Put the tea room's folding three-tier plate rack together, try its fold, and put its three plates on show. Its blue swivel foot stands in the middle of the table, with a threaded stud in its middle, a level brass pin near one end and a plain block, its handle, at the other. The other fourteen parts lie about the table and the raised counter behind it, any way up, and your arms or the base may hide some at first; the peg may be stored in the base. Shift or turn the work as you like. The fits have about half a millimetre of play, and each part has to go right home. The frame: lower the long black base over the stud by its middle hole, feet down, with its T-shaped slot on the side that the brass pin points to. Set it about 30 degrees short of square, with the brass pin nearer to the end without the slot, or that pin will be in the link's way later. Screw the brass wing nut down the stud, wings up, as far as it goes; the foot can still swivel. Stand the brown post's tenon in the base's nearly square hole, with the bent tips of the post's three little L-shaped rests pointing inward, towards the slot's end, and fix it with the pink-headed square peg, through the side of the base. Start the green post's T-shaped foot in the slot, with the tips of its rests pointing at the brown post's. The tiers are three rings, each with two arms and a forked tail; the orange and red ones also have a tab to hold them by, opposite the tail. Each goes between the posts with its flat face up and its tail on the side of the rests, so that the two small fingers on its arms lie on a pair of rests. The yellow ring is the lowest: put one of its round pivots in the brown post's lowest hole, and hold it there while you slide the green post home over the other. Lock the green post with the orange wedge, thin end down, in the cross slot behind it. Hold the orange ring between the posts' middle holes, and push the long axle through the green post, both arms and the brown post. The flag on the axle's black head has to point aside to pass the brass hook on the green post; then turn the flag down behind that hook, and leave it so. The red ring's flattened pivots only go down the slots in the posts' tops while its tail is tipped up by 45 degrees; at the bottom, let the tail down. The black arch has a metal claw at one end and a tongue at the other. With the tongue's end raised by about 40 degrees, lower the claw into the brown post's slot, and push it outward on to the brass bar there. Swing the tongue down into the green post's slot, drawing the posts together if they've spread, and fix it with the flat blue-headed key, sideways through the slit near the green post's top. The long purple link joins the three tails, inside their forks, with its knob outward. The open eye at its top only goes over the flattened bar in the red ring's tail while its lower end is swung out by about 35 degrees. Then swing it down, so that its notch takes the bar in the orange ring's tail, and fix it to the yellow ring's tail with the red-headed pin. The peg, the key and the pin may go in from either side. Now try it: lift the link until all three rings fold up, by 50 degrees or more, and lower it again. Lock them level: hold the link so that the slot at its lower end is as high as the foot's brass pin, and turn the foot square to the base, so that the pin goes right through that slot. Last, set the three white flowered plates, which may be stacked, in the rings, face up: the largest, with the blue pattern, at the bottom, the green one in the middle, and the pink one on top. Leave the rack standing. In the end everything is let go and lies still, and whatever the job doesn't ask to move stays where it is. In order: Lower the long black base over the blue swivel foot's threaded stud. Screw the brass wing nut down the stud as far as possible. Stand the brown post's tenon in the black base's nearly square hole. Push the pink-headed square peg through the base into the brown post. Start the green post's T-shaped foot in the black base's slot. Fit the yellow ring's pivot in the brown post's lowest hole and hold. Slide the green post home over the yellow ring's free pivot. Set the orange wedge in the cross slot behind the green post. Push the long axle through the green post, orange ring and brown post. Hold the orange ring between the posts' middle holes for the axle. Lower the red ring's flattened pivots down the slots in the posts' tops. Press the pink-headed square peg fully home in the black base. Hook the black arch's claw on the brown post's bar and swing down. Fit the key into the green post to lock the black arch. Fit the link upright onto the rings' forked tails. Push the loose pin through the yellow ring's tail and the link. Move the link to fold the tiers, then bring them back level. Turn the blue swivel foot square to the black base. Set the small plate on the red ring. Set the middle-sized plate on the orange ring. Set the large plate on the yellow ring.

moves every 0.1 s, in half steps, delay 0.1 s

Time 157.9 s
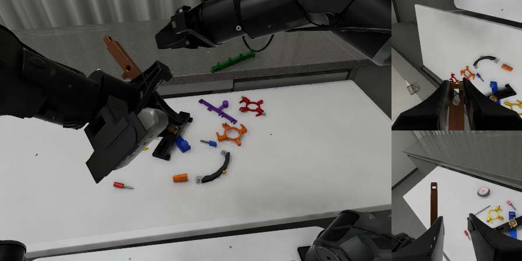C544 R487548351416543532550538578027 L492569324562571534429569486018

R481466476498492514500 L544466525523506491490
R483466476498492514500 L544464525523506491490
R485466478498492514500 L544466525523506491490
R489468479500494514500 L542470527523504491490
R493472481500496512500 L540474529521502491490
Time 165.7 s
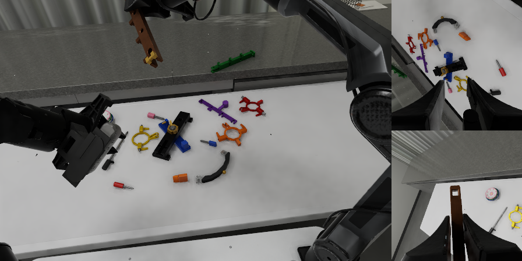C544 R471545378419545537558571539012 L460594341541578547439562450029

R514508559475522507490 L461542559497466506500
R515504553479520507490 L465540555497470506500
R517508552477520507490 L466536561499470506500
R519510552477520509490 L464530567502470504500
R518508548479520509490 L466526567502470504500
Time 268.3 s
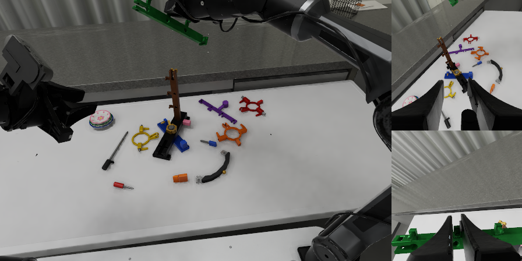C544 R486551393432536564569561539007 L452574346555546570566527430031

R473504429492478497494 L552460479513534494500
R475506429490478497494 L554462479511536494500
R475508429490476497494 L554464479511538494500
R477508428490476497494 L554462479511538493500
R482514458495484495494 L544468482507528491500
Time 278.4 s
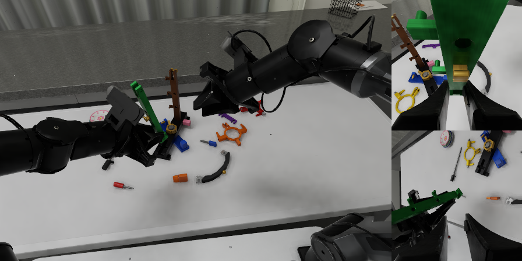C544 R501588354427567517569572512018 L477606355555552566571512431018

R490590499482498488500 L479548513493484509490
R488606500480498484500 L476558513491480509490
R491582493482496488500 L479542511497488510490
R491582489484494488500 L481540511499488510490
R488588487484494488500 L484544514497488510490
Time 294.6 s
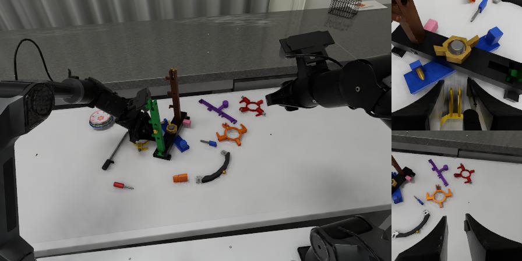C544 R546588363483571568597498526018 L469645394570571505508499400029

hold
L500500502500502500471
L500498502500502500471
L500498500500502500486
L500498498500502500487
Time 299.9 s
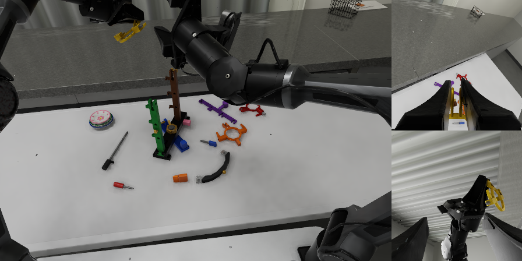C544 R484548383444482581470595501064 L467561413565549558576453455014

R471436476513502535500 L489382493509458473490
R472438473512502533500 L489388495509460473490
R474440469513502535500 L485388492510460470490
R476440467513502535500 L485392492512462470490
R480442466514502532500 L483398494515464472490
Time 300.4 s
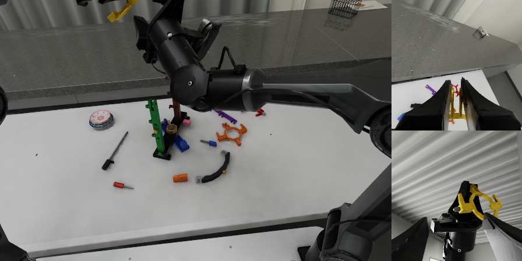C544 R476544383455469584450586504064 L466546406557546569577442475014

R488446469513500523500 L486416504517472478490
R490446471512498519500 L485424508518474480490
R490444471514496516500 L485428512520476481490
R488444471514496516500 L486428514520476481490
R490446471514494512500 L486428514522478483490
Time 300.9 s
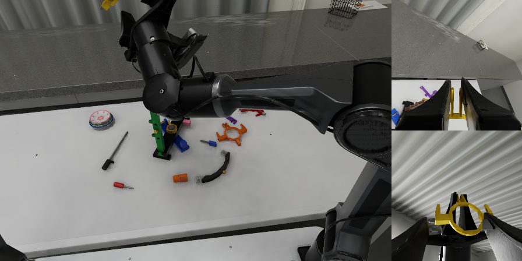C544 R472542383465463586437577508064 L465537401551543575575435486014

R492446471513494510500 L488432516522482483490
R492446471513494508500 L488436518522482485490
R492444471513494508500 L488438520522484485490
R494444471513492508500 L488440520522484485490
R494444471513492508500 L488438520522484485490
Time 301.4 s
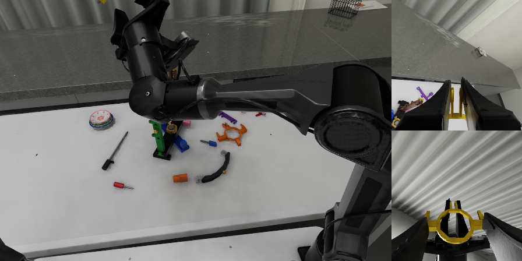C544 R470542383470460587432573510064 L464532399548541578572432491014

R496446470515492506500 L491442521523484487490
R498446470515492504500 L491448525523486489490
R498446470514490502500 L491452527523488491490
R500446470514490502500 L492454529523490491490
R500446470514490500500 L492454529523490491490
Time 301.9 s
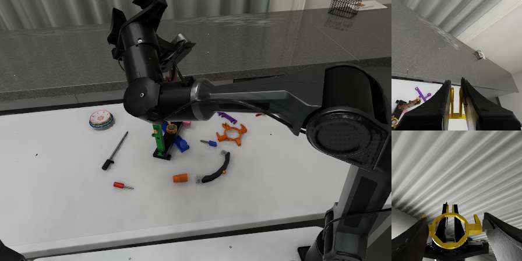C544 R470542383472459587430571511064 L464531398546540579571430493014

R500446470514490500500 L492454529523490491490
R501450474512492500500 L494456529523490491490
R501460480510494501500 L495458527521492491490
R500476488506496499500 L499466520517494494490
R497490494 L498474516513496494490
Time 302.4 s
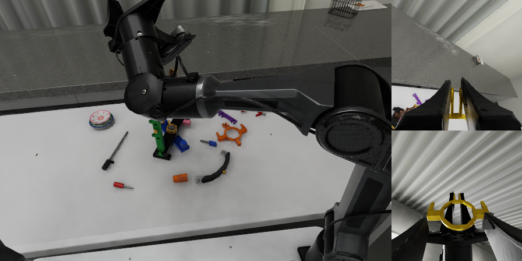C544 R470535379469454583429570512064 L463527400545534583570429491014

L500484512510498497490
L499492510
L501500506
L501504504
hold
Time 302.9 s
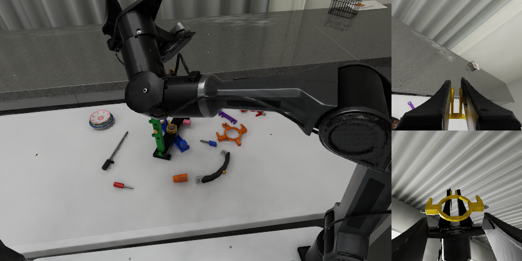C544 R469535379468454583430570512064 L463525402544529585569429489014

hold
hold
hold
hold
hold
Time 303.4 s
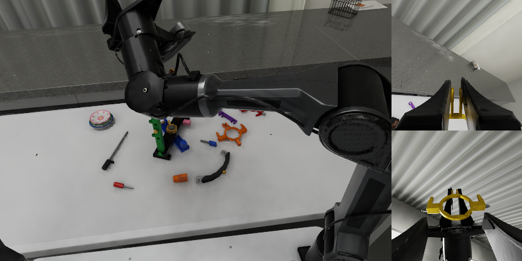C544 R469535379468454583430570512064 L463525402544530585570429489014

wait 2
R496496513
R491490523
R490490530
R488498532502502498500
R490502530
R489504526
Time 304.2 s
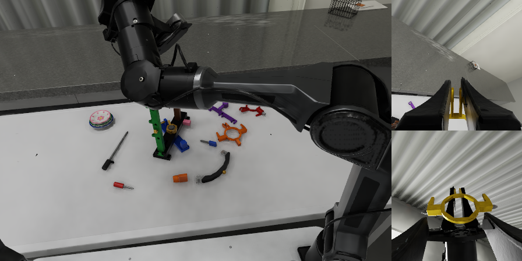C544 R467532383469453583428569512064 L463525402544530585570429489014

R491500523
R493498521
R493496521
R494500517
R498502512
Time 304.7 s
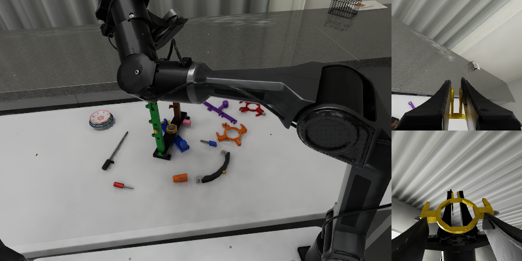C544 R466531385469453583428569512064 L463525402544530585570429489014

R499504510
R499504508
R501504508
R501502508
R501502506
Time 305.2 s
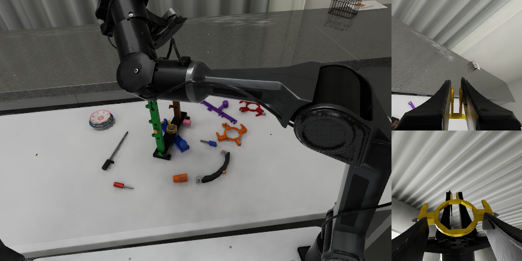C544 R466531386468453583429569512064 L463525402544530585570429489014

hold
hold
hold
hold
R500500500500500500460
R500500500500500500460
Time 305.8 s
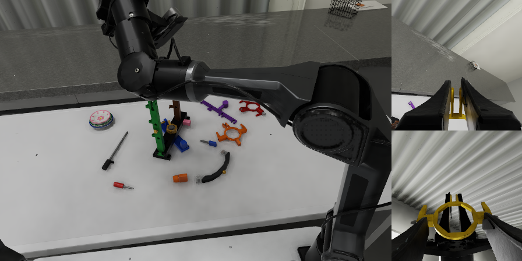C544 R466531387468453583429570512059 L463525402544530585570429489014

R500500500500500500460
R500500500500500500460
R500500500500500500460
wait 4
L500500500498500500514
L500500500500500500512
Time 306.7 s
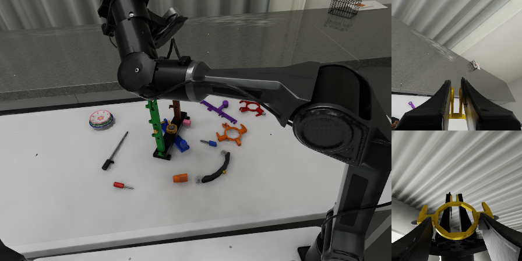C544 R466531387468453583429570512054 L463525402544530585570429489016

L500500500500500500509
hold
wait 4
L492496487
L485492476
R531494504509502493490 L475492463498500502500
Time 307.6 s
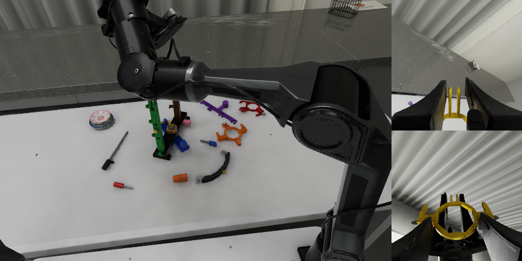C544 R465532387468454583430570512054 L463525401544530585569429489024

R559488506520504485490 L468494456499498506500
R572486509524504483490 L468498458497500508500
R579488502526502481490 L460524471494498519500
R580494494525502479490 L447550483491496527500
R568502493520502481490 L450558490490496530500
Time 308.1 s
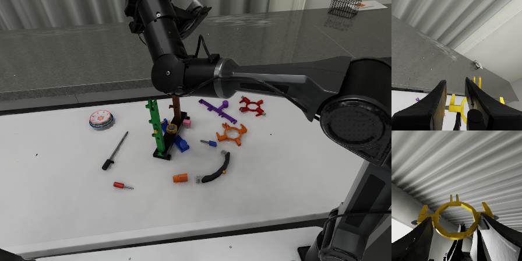C544 R478531389462447576441577525054 L455525393541533585574434491024

R563512490520500479490 L445564493488496534500
R563522488517500476490 L440568492489498536500
R557524489515500478490 L445564493488498534500
R555530487513500478490 L444568489486498534500
R553538485513500476490 L440572486484498534500
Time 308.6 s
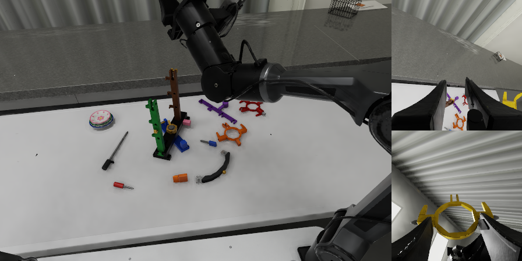C544 R490534386450446568458584535054 L444536391531546583586450495024

R549540488509502479490 L444568487484500532500
R545546488507502479490 L445572483482502535500
R545550488507502479490 L445578479480502535500
R543548492506502483490 L451576480480502533500
R540550495506500481490 L459582477478506531500
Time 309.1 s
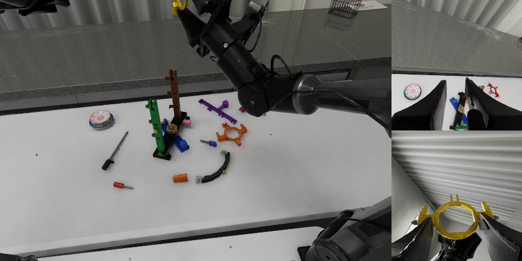C544 R496544383437454563477588541054 L434547387522557579594467498024

R538550497508500481490 L464590474474508532500
R536538499508502487490 L471584478473508528500
R531536504508502487490 L487588477471510526500
R532534510508502487490 L501594478469514524500
R530530514509502491490 L507590477469514522500
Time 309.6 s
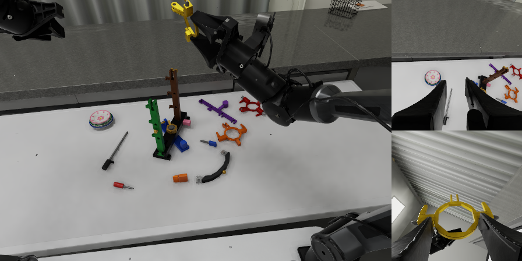C544 R500556381426467559499588547054 L429560383515569571598482496024

R528530515507502491490 L523588479468516518500
R527534519505502491490 L538586481470516516500
R527542525505504489490 L548592484468516516500
R528546527503504490490 L556592485468514514500
R528546527503504490490 L561586486470512514500
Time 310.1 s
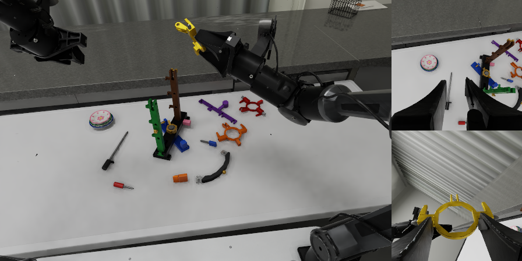C544 R503566381417480553517581557054 L439574379516580558599490486024

R528544527503504490490 L562580484471510512500
R523526525500506500490 L539562487477506511500
R525522525500506500490 L538560483479506513500
R528526527502508498490 L546562480480508515500
R530532530503508496490 L557568476478510515500
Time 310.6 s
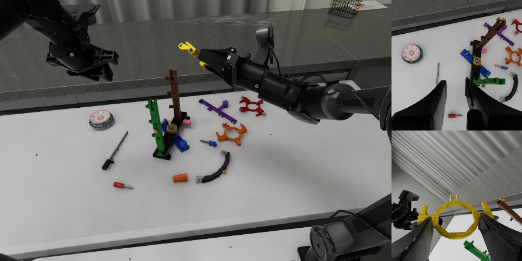C544 R505574381414492550529573562054 L450582377518585550598491481024

R524520529501508504490 L536556483481506512500
R524518529501508504490 L534556480482506514500
R526520529502508500490 L541558475484508516500
R530524530505508495490 L554566469482510518500
R524512529502508504490 L533554478486506518500
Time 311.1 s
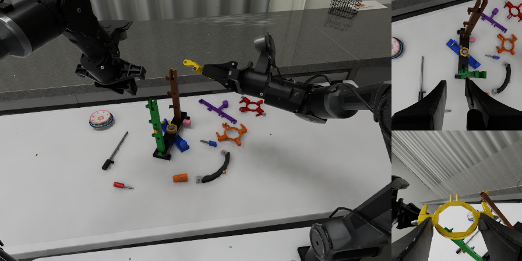C544 R507583382412504548539563567054 L463590374519589542596492475024

R524512531504508503490 L524562483488504518500
R525516535506508499490 L523574487488504518500
R525516535508508499490 L524578487488506518500
R523526535511504493490 L511560489490504517500
R521538538515502488490 L493538491492502515500
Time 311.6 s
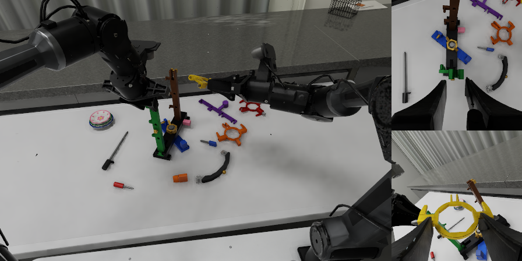C544 R510592382412517544546547575054 L474601372517591537595494470024

R511548539516498486490 L483522492494500515500
R503554538518496486490 L481518492494500515500
R487554540521494487490 L479518493494500515500
R475556542521494489490 L481518492494500513500
R479534537512500500490 L483516490493500511500
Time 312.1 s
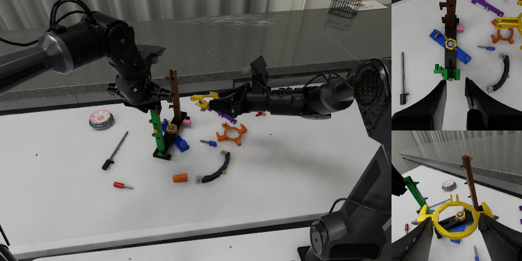C544 R510605384412530536544524587054 L474602372516591538595496470024

R464530531511500505490 L487512490493500509500
R454532530511498505490 L491508491495500507500
R448536531511498505490 L495506495
R446532533509500507490
R450524531507504509490
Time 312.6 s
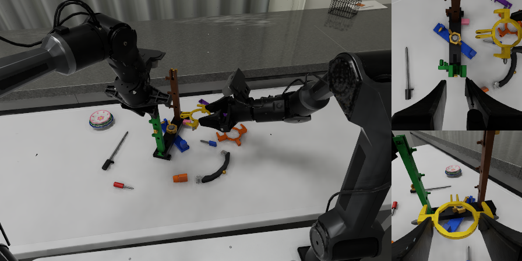C544 R502617385411537527532506595053 L472603371512593535595499470024

R454516530506506511490
R459508529502508512490
R470498530498512514490
R474492530496514517490
R476488529494516517490
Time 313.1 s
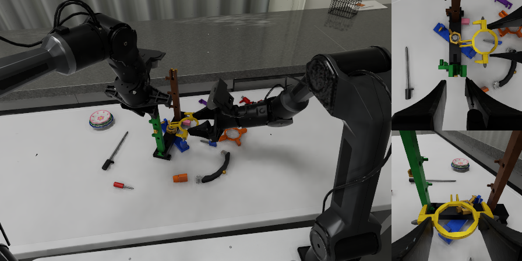C544 R494625385411540523524497597053 L472603371512593535595499470024

R476484529494516517490
R476484529492516517490
R478482529492516519490
R478484529492516519490
R478482529492516519490
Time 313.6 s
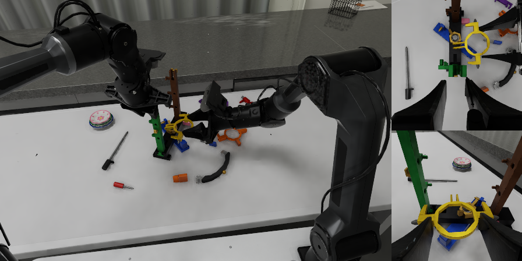C544 R490627386411541522522495597053 L472603371512593535595499470024

R484480528492516519490
R489478526492518519490
R493476525490518519490
R493476525490518519490
R493476525490518517490
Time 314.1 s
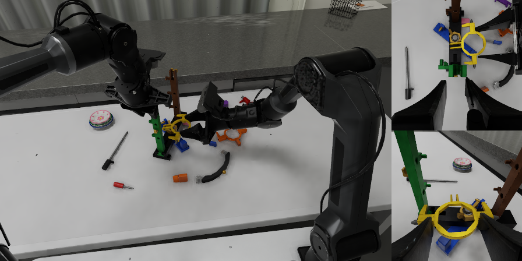C544 R489627386411540522522494597053 L472603371512593535595499470024

R493476523490518517490
R495478523490516517490
R497480521492514515490
R500484516494510513490
R499488510497508508490
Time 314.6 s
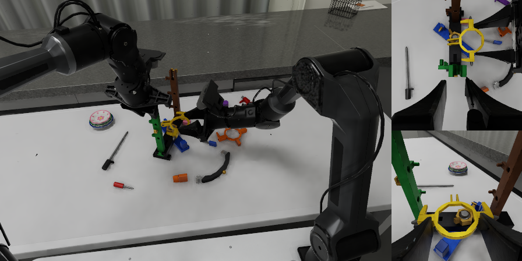C544 R488626388411537526527498596053 L472603371512593535595499470024

R501492506499504504490
R500496502
hold
hold
R490500501
